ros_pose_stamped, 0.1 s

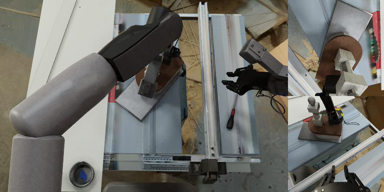R 488 -212 155, 36 56 -75, 84 -55 0, 22. L 590 -27 123, 30 -10 -95, 31 95 0, 56. Camera 172 32 909, 33 0 -95, 1 -100 0
right_pose: {position: {x: 0.4884, y: -0.2121, z: 0.1551}, orientation: {x: -0.822, y: -0.444, z: -0.313, w: 0.169}}
right_gripper: {position: 0.0221}
left_pose: {position: {x: 0.5899, y: -0.0269, z: 0.1225}, orientation: {x: 0.156, y: 0.975, z: -0.027, w: 0.158}}
left_gripper: {position: 0.0559}

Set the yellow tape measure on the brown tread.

right_pose: {position: {x: 0.4885, y: -0.2123, z: 0.1551}, orientation: {x: -0.822, y: -0.445, z: -0.313, w: 0.169}}
right_gripper: {position: 0.0222}
left_pose: {position: {x: 0.5877, y: -0.0305, z: 0.1174}, orientation: {x: 0.156, y: 0.974, z: -0.027, w: 0.160}}
left_gripper: {position: 0.0148}
